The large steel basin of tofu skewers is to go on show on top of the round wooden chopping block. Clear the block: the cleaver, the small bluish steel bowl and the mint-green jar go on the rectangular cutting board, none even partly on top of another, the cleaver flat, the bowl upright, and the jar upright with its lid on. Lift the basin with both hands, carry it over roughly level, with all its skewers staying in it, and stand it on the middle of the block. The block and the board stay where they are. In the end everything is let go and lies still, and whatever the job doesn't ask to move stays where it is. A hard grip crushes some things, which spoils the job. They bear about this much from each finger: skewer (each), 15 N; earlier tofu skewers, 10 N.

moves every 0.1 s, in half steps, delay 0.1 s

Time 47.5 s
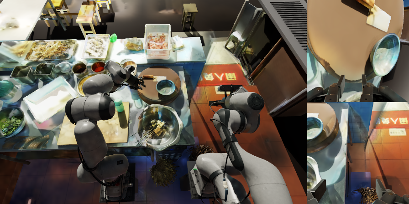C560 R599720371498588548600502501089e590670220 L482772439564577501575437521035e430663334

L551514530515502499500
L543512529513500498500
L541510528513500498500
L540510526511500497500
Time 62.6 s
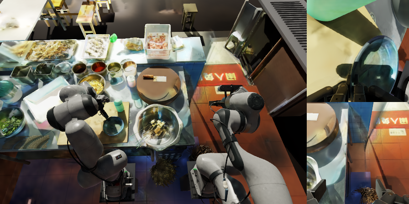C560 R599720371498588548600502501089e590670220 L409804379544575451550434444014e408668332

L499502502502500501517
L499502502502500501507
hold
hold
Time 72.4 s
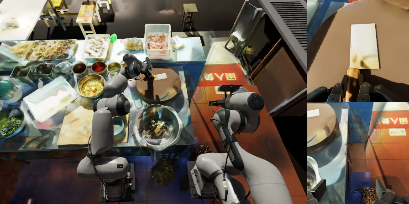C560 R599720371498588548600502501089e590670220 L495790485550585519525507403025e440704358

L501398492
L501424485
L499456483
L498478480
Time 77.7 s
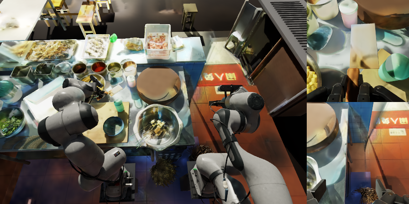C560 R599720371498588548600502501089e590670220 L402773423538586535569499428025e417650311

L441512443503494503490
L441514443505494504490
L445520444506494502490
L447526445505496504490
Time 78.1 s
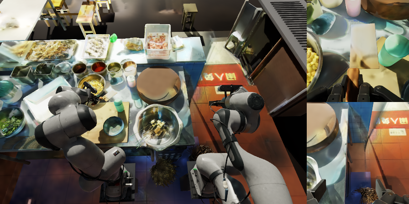C560 R599720371498588548600502501089e590670220 L392777413536585537573498432025e416649307

L447530445505496504490
L452538448505496504490
L457546452505498504490
L460552455505498504490
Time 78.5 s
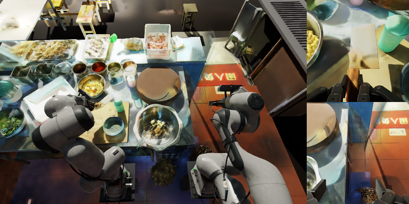C560 R599720371498588548600502501089e590670220 L384783402535585539577498436025e414649305

L463560458503498503490
L462566462
L463566465503500503490
L470550482
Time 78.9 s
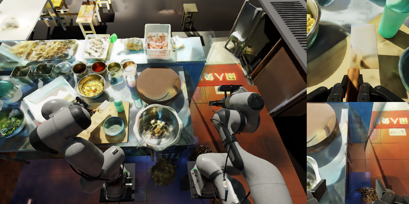C560 R599720371498588548600502501089e590670220 L379792392534585540579498439025e411650306

L474546489505502504490
L477540499505502504490
L480534504505504504490
L485534508503504505490
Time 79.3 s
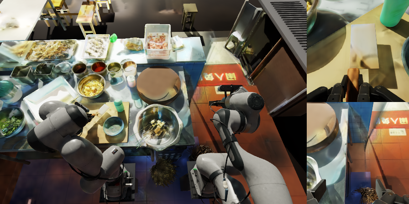C560 R599720371498588548600502501089e590670220 L376798387533585541581497441025e407652307

L487532513503504505490
L488530517505504504490
L489526520505506504490
L488524523505506504490
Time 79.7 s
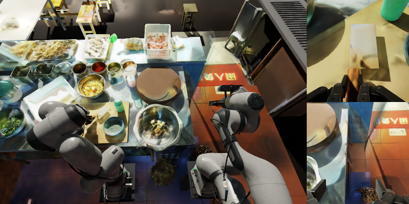C560 R599720371498588548600502501089e590670220 L376803385533585541581497441025e404654309

L487524525505506504490
L487520527505506504490
L486520529505506504490
L486518529505506504490
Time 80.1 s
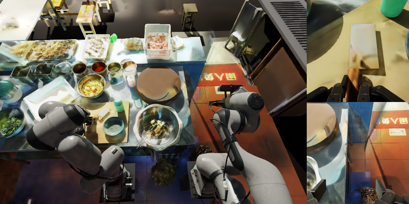C560 R599720371498588548600502501089e590670220 L376806385533585541581497441025e403655310

L486514529505504504490
L486508529505504504490
L486506529504504506490
L488504530504506506490
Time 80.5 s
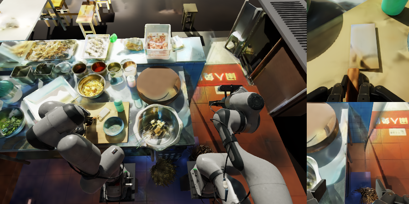C560 R599720371498588548600502501089e590670220 L376807385533585541581497441025e402656311

L489502528505506504490
L492504525503504503490
L494504517
L497504509
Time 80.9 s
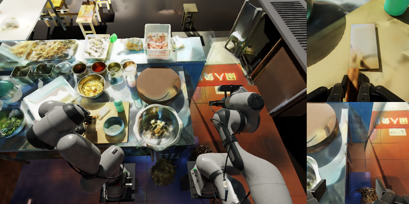C560 R599720371498588548600502501089e590670220 L374807388532585542580499440025e401657312

hold
hold
L503500497
L503500497
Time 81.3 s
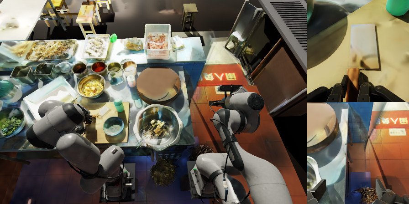C560 R599720371498588548600502501089e590670220 L374808389532585542580500439025e400657312

L503500497
L503500497
L503500497
L503500497
L503500497
L503500497
L503500497500500500528
L503500497500500500528
L503500497500500500528
L501498496500500500519
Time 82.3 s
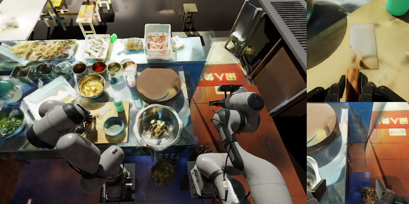C560 R599720371498588548600502501089e590670220 L374808389532585542579500439038e400657312

L499498497500500500509
L497498497
L496496499
L496496499
L498496499
L498496499
L499498497
hold
L492474487
L485448474499498497500
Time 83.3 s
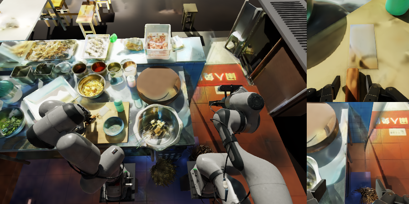C560 R599720371498588548600502501089e590670220 L374808389532585542580500439052e401657312

L498424474487490494500
L520408477477482486500
L551408487470476484500
L576416493464472482500
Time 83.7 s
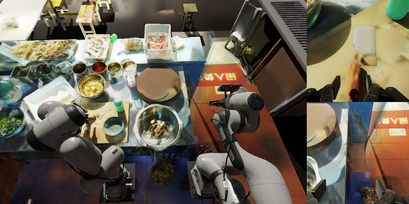C560 R599720371498588548600502501089e590670220 L372799386531587539583496444052e406653308

L594436495463472484511
L603452494465472486511
L597464492466474487509
R488516498492500506477 L598472490468476489500
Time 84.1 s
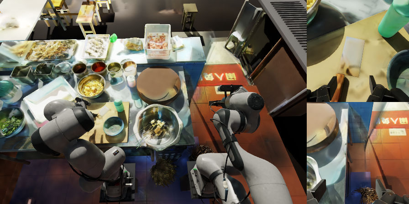C560 R599720371498588548600502501089e590670221 L384789387532590530589482457063e417647303

R477534494484498510477 L597474492470476490500
R465548493476498515480 L601476495469476492500
R452564493471496518491 L604478492471478493500
R444572492468496521500 L602480489473480493500
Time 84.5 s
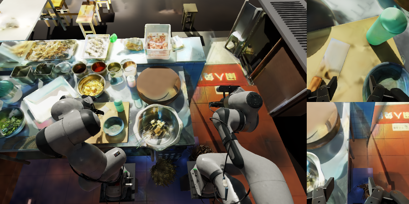C560 R597724370494591542600505502066e591668223 L398786388533592521592473471063e423645300

R439576493465498522500 L601482487475480494500
R439578493468498521500 L600484478476482496500
R439578493468500519500 L599486474478486497500
R439578493471500518500 L599488469480486498500
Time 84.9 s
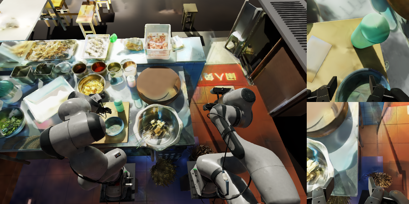C560 R589736368485595528599515503066e595661230 L413784387534593514593468483063e429644297

R437580492474500517500 L597488462484488499500
R437582492476502515500 L596490458485490499500
R439582495479502514500 L596490458485490499500
R439586495481504513500 L597490456488490498500
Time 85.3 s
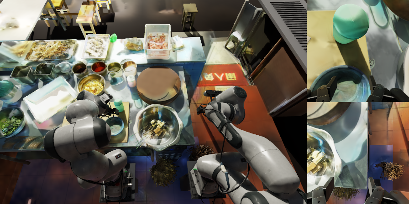C560 R580747366477596514597523503066e598654240 L427783382534594509594467490063e434643293

R439588495484504511500 L595490455490490499500
R439588495484504511500 L595492453492492497500
R439588493486504510500 L594492451494494498500
R441590493486504510500 L592492450496494501500
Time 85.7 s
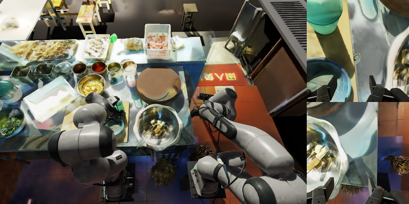C560 R571759364472596505596528501066e600649251 L441783376535594506594466494063e440642287

R444588492487502508500 L588494451496494501500
R461566496492502506500 L562492466497494501500
R467560498494500504500 L549494474
R471554499 L540494480
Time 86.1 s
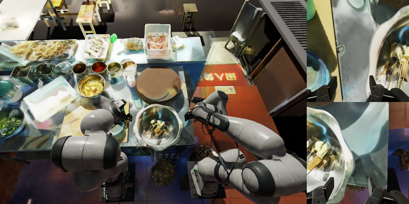C560 R563771363468595498595532498066e600644264 L453783368535593504594465496063e444642280

R472550497498500506500 L539496483
R476548496 L536496487
R480542496 L533496490
R484536497499500502500 L528496492
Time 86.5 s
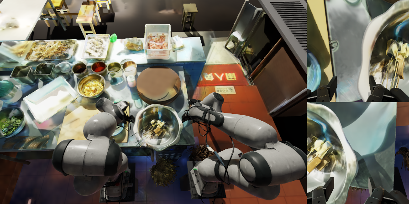C560 R559776362467594496594533497066e599643271 L457783365536593504593465497063e446642276

R491526497 L521496499
R492522499 L521496499
R494520500 L521496499
R491520501 L526496498
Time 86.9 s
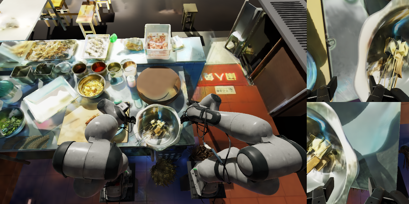C560 R557779362467594495594533497066e598642275 L459783364535593504594465497063e447642274

R490522499 L527496496
R492522499 L527496496
R496518499 L521496499
R498514499 L516496503
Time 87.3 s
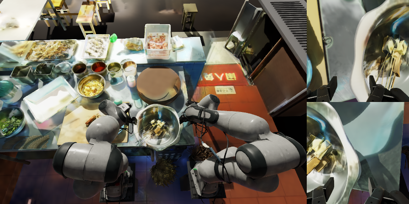C560 R556781362466594495594534497066e597642277 L461784363535593504594465497063e447642273

R500510500 L513494504
R500508500 L511494506
R502506501 L513494506
R502506501 L513496506
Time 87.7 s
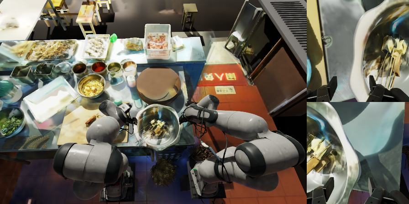C560 R555782362466594495594534497066e596642278 L461784362535594504594465497063e447642272

R503506499 L511496506
R501504496 L509496505
R501502498 L504498506
R499500497 L503498505
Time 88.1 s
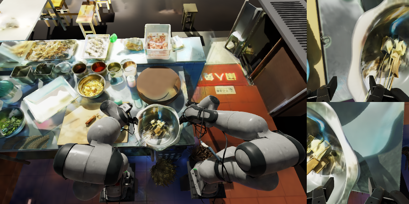C560 R556783362466594496594534497066e597642279 L463783362534594505594466498063e448642272

L501498504
L501498504
L501500503
hold
hold
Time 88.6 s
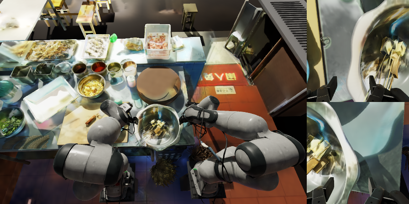C560 R556783362466594496594534497066e597642279 L463783363534594505594466498063e448642272

hold
R489526501 L510528501
R479554499 L520556504
R475570498 L526572504
R482574496 L525574502
R489568501496498494500 L522566503496506499500
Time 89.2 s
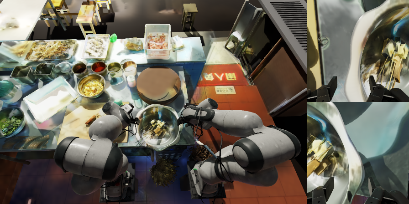C560 R552788361464593498593536497066e595642284 L465788363534594506594466500063e446642278

R496550507 L515548505498506499500
R497534516 L512536508
R498520518 L508522507
R499510516 L505514504
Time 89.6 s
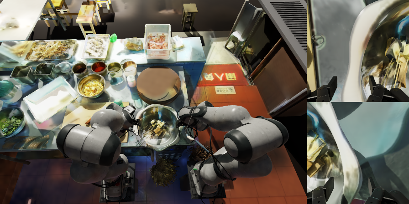C560 R551795359465594496594535497066e589642292 L467795363534594505594466500063e444642288

R499506515 L501508503
R500504513 L499506502
R498504512500500500460 L500506500503506499460
R499504510500500500460 L500506500503506499460
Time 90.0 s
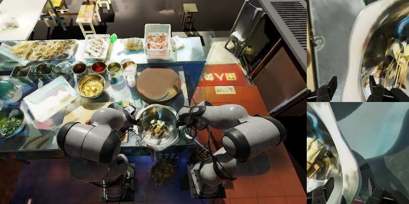C560 R551795360465594496594535497064e588642294 L467795364534594505594466500061e444642290

R499504508500500500460 L500506500500504500460
R500504506498500499460 L500504500500502500460
R499502504498500499460 L499502502500502500461
R498496499498500499465e501500496 L502500501500502500471
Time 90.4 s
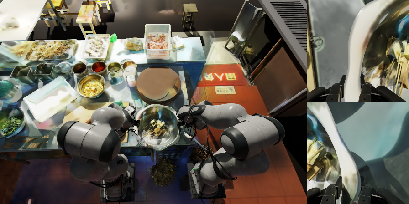C560 R551796361465594496594535497036e588642295 L467796364534594505594466499030e443643291

R498496499498500499465 L503500499500502500471
R498496499498500499465 L503500499500502500471
R498496499
R498496499
R498496499
R498496499
R498484499 L501488498
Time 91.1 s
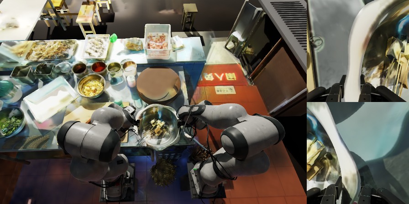C560 R551796361465594496594534496036e588642295 L467796364534594505594466499030e443643291

R498472499 L501476498
R496452499 L501454498
R496432499 L498432499
R494416498504498506490 L496414499
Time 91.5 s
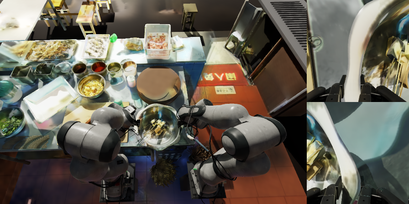C560 R552794362468594494595532495036e589642292 L468795364535594504594465498030e444642289

R491410495506498506490 L495406496
R490430492506498506490 L494424492
R490452486504498506490 L492446487
R489470484503498505490 L491466482
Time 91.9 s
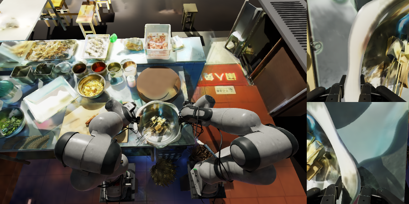C560 R552785363468595495595532495036e594641284 L468786366535594505594465497030e446642280

R489480484501496504490 L492478480
R488484485501496504490 L493482483
R489484488503496505490 L492482485
R490484491503498505490 L493482489
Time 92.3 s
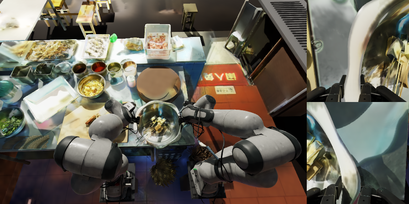C560 R552783362468594495595532495036e595642281 L468785365535594505594465497030e446642276

R492486493 L496486494
R495490496 L497490497
R497496497 L500496500
hold
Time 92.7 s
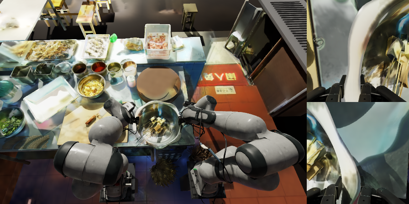C560 R551782361466594496594534496035e597642278 L467782364534594504594466498030e447642272

L501504503
L501504503
L501504503
L501504503
L501504503
L501504503
L501504503
L501504504
L501502504
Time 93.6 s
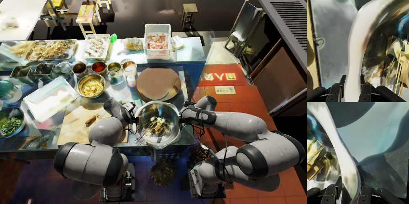C560 R551781361466594496594534496035e597642278 L467782363534594504594466498030e448642272

L501502504
R499500504 L500500506
R498500506 L502500507
R498500506 L500498506
R496500505 L500498506
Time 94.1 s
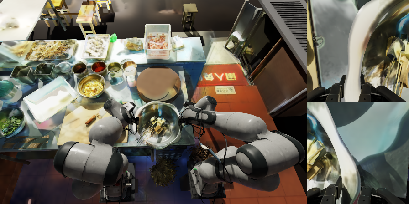C560 R551782361466594496594534496035e597642278 L467783363534594504594466498030e447642272

R497500503 L500498506
L501498504
hold
hold
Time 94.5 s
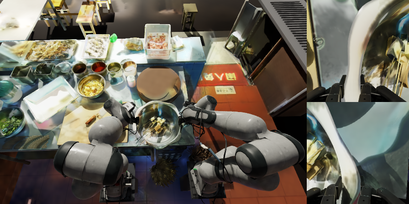C560 R551782361466594496594534496035e597642278 L467783364534594504594466498030e447642273

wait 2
R500482513 L501486515
R502464526 L501472528
R503438560 L503446560
R506418584 L506426584
R507410606 L508418604494500498490
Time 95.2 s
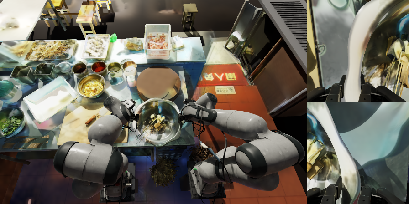C560 R551777367465594498594535497035e596642279 L467778369533594506594467497030e447642273

R508410616 L507420612492498497490
R510428611495500496490 L507438606491498497490
R509444602493500496490 L509454595491498497490
R510456592492500493490 L508468585489498496490
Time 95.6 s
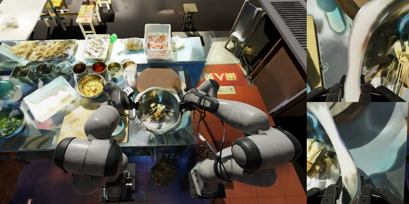C560 R551764383463593499593537498035e594642284 L467765387533594508594468495030e446642279

R510464590492500493490 L509476583489498496490
R510468592494500494490 L509478583489498496490
R511472594493502496490 L510478585491498497490
R510476596495502496490 L509482587491498497490
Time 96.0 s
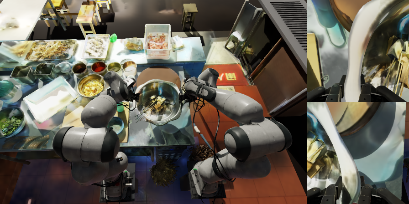C560 R551759397464593498593536497035e590642293 L468760400533594508594467496030e442642289

R510482598495502496490 L509486589491498497490
R509486600495500496490 L506490590491498497490
R508492604 L506494590491498497490
R507498606 L505498592491498497490
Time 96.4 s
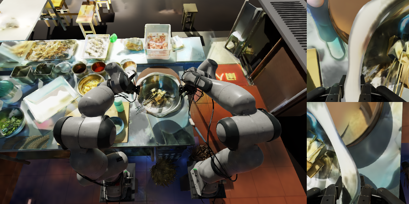C560 R552755411465594498594535497035e586644303 L469757415533594508594467495030e437644301

R507502606 L505502592491498497490
R509506606 L507504595491498497490
R511508607 L509506595490498499490
R513510607 L509508595490498499490
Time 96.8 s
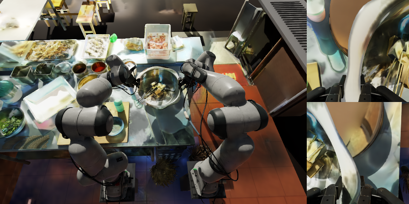C560 R552754425466594498594534497035e580648314 L468756429534594508594467496030e432649313

R513514607 L510510596490498499490
R513516607 L510512596490498499490
R513518607 L509514595490498499490
R513522607 L509518595490498499490
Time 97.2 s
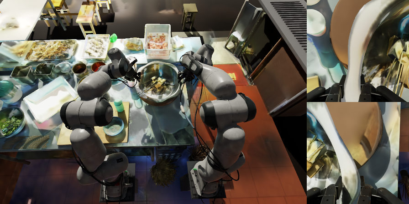C560 R552754440466594498594534497035e577655327 L469756444534594507594467496030e429657326

R512526609 L509522595490498499490
R512530609 L509524595490498499490
R512544603 L508538591492498499490
R510556596 L508550585492498499490
